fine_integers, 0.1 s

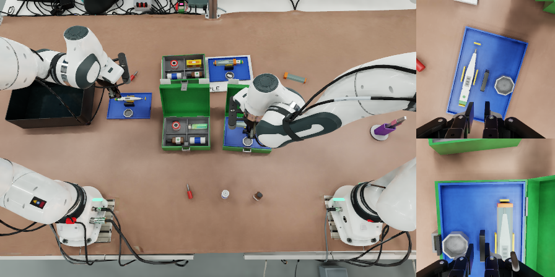R 287 -134 79, -1 1 -100, 100 -9 -1, 19. L 446 419 112, 0 0 -100, -96 -27 0, 19. Camera -99 25 1034, 35 1 -94, 0 -100 -1
28718,-13387,7943,-23079,-21178,37,1900,44563,41931,11240,24990,-19022,-43,1861

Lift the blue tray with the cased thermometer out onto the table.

29118,-13489,6972,-23093,-21328,22,1965,44585,41928,11230,24974,-19034,-40,1909
